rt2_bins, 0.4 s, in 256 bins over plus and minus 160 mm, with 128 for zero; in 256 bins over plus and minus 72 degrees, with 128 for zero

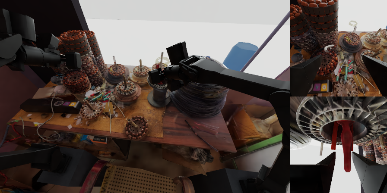R 432 -17 223, 73 38 -57, -49 87 -5, 34. L 353 399 301, 79 0 -62, 0 -100 1, 86. Camera -34 17 569, 64 7 -76, 11 -99 0

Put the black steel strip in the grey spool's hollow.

0 103 110 142 138 137 122 148 128 128 128 128 128 128 0
